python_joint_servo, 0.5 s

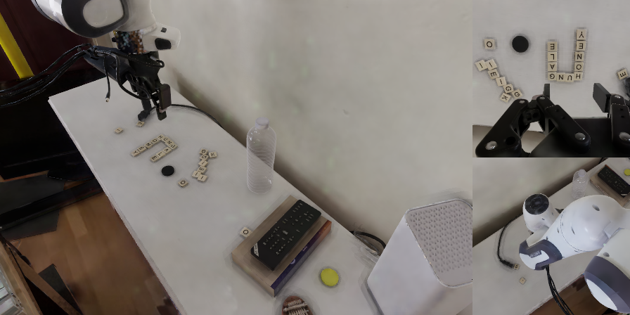R joints 1 24 -1 -137 1 162 -1, 486 1 122, -1 0 -100, -1 100 0, 60. Camera 177 -588 575, 51 50 -70, 69 -73 -3
arm.servo_j([0.023, 0.425, -0.023, -2.399, 0.025, 2.822, -0.016])
arm.gripper.move(0.060)

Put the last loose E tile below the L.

finish()
